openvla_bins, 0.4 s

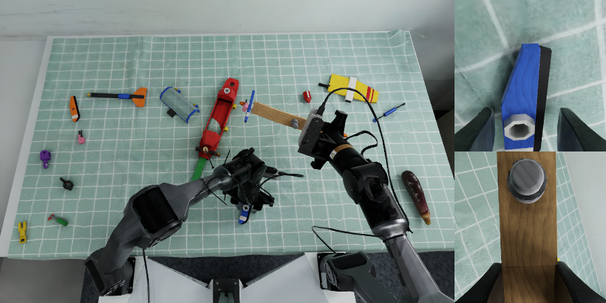R 217 -58 754, -17 -50 85, 28 -85 -45, 30. L 61 167 909, 3 61 79, 95 22 -21, 38. Camera 928, 0 -36 -93

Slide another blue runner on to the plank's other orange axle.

128 128 128 128 128 128 42 128 128 127 128 128 128 96
